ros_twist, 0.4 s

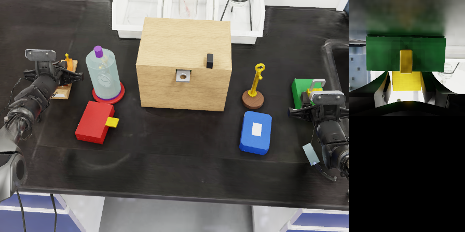R 632 -366 55, 97 4 -24, -4 100 -2, 39. L 705 373 49, 92 0 -40, 0 100 0, 0. Camera 17 -17 816, 56 4 -82, 7 -100 0

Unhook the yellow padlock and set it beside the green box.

right_twist: {linear: {x: 0.001, y: 0.001, z: -0.010}, angular: {x: 0.00, y: 0.00, z: 0.00}}
right_gripper: {position: 0.000}
left_twist: {linear: {x: 0.000, y: 0.000, z: 0.000}, angular: {x: 0.00, y: 0.00, z: 0.00}}
left_gripper: {position: 0.000}
